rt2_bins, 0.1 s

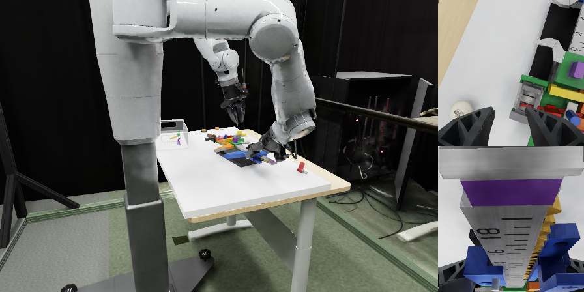R 398 -9 61, -13 71 -69, -98 -19 0, 67. L 417 191 139, 24 -8 -97, -87 -45 -18, 27. Camera -75 -883 422, 33 89 -32, 94 -35 0

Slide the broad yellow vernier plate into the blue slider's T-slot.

0 128 128 128 128 128 128 173 136 148 128 123 130 142 172
